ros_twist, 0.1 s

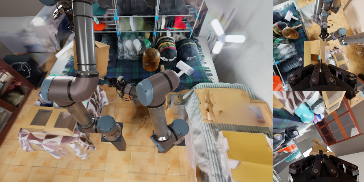R 306 287 297, 40 91 9, -81 31 49, 1. L 400 379 592, 0 1 -100, -93 37 0, 3. Camera -280 6 1073, 53 5 -85, 5 -100 -3

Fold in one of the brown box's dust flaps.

right_twist: {linear: {x: 0.018, y: 0.041, z: 0.001}, angular: {x: 0.00, y: 0.00, z: 0.00}}
right_gripper: {position: 0.000}
left_twist: {linear: {x: 0.000, y: 0.000, z: 0.000}, angular: {x: 0.00, y: 0.00, z: 0.00}}
left_gripper: {position: 0.000}
